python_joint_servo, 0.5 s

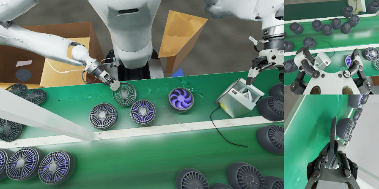R joints -42 -21 -27 -125 -142 8 33, 203 -102 68, 54 63 -56, 36 43 83, 12. L joints 99 -48 -129 -127 30 -4 -68, 415 423 347, 81 -10 -58, -12 -99 1, 121. Camera 568 -9 724, -42 6 -90, 13 99 0
right.servo_j([-0.739, -0.363, -0.476, -2.188, -2.483, 0.137, 0.569])
right.gripper.move(0.012)
left.servo_j([1.733, -0.841, -2.250, -2.213, 0.522, -0.071, -1.186])
left.gripper.move(0.121)

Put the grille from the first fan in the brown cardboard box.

right.servo_j([-0.771, -0.408, -0.487, -2.101, -2.492, 0.194, 0.571])
right.gripper.move(0.045)
